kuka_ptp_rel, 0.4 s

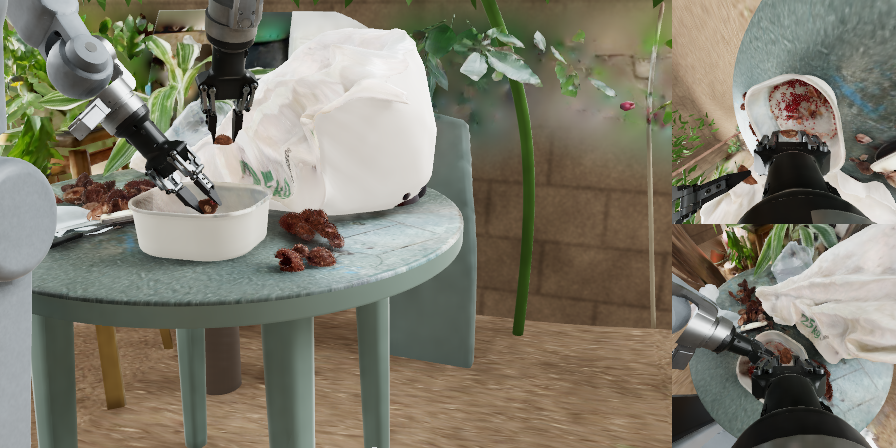R joints 60 23 -118 129 102 -35 16, 394 -196 176, 37 29 -88, 62 -78 0, 29. L joints -32 -87 112 -105 12 20 8, 383 -168 61, 24 -58 -78, 28 81 -52, 43. Camera -605 -702 359, 91 29 -29, 30 -95 0

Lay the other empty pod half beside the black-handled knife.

R: PTP_REL {A1 4.44, A2 3.17, A3 -5.58, A4 0.04, A5 1.35, A6 3.36, A7 -0.88}
R: GRIP(0.0)
L: PTP_REL {A1 -3.60, A2 6.70, A3 -0.03, A4 -5.52, A5 12.09, A6 -2.61, A7 2.16}
L: GRIP(35.9)
